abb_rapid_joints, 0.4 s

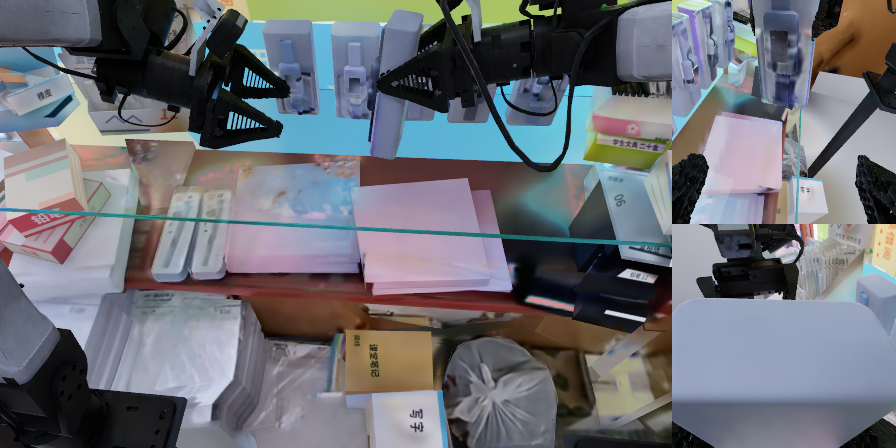R joints 22 103 69 0 -59 -15, 364 -7 196, 8 95 -29, 96 -15 -25, 59. L joints -3 105 71 -42 71 62, 343 130 159, 2 -95 -32, -97 -9 22, 94. Camera -81 -4 539, 56 10 -82, 10 -99 -5
T_ROB_R: MoveAbsJ [21.8,103.2,69.0,-0.1,-59.4,-15.1], vmax, fine, tool0;
T_ROB_R: g_MoveTo 59.1;
T_ROB_L: MoveAbsJ [-3.3,104.6,70.5,-41.8,70.5,61.7], vmax, fine, tool0;
T_ROB_L: g_MoveTo 93.6;

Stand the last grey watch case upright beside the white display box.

T_ROB_R: MoveAbsJ [23.1,106.1,71.9,-2.5,-66.6,-18.4], vmax, fine, tool0;
T_ROB_R: g_MoveTo 41.1;
T_ROB_L: MoveAbsJ [-5.8,105.5,71.1,-39.8,73.4,57.6], vmax, fine, tool0;
T_ROB_L: g_MoveTo 93.9;
